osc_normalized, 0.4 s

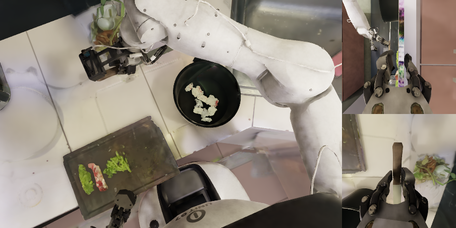R 534 38 125, 5 46 -89, 100 5 8, 22. L 194 160 12, 72 -69 2, 2 -1 -100, 27. Camera 233 3 786, 18 -8 -98, -39 -92 0

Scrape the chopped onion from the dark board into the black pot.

[-0.020, -0.002, -0.331, -0.003, 0.003, -0.001, 1.00, 0.003, 0.006, -0.002, 0.000, 0.000, 0.000, 0.54]
